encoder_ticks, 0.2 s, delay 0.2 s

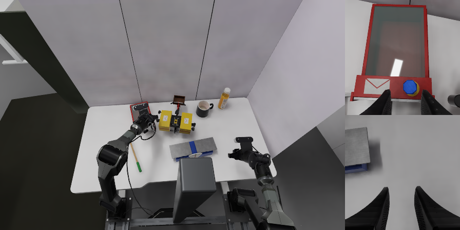R joints -8 52 -30 6 44 -14, 212 -325 178, 52 2 -85, 3 -100 -1, 28. L joints -28 110 -81 33 43 -62, 454 172 152, 54 13 -83, 26 -97 1, 32. Camera -127 34 1072, 55 -3 -84, -5 -100 0
1959,2634,1703,2111,2544,1891,28,1730,3296,1127,2428,2537,1339,32

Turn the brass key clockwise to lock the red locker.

1959,2634,1704,2110,2543,1891,28,1725,3307,1122,2432,2533,1340,33
